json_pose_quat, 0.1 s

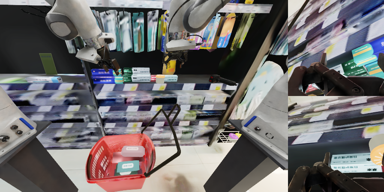R 344 -219 133, 24 -15 -96, 18 98 -11, 87. L 279 182 114, 40 -19 -90, 54 84 7, 88. Camera -306 2 268, 88 -3 -48, -2 -100 1
{"right": {"position": [0.344, -0.219, 0.133], "rotation": [0.127, 0.084, 0.986, -0.067], "gripper": 0.087}, "left": {"position": [0.279, 0.182, 0.114], "rotation": [0.226, 0.284, 0.931, -0.031], "gripper": 0.088}}

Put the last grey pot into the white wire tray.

{"right": {"position": [0.377, -0.152, 0.134], "rotation": [0.161, 0.125, 0.979, -0.023]}, "left": {"position": [0.279, 0.181, 0.114], "gripper": 0.087}}
